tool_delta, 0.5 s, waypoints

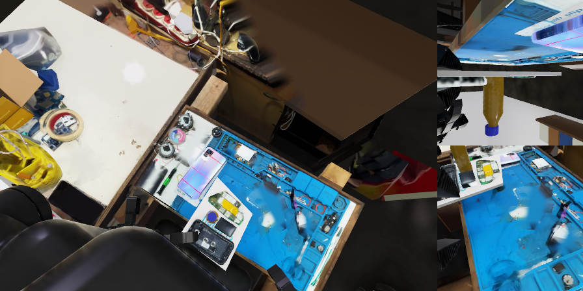R 142 745 -112, -35 77 53, 42 64 -64, 53. L -68 801 -21, 100 1 9, 1 -100 1, 18. Camera 856, 0 96 29, 100 0 0

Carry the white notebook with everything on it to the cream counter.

R500500500500500500499 L659513432500565500482
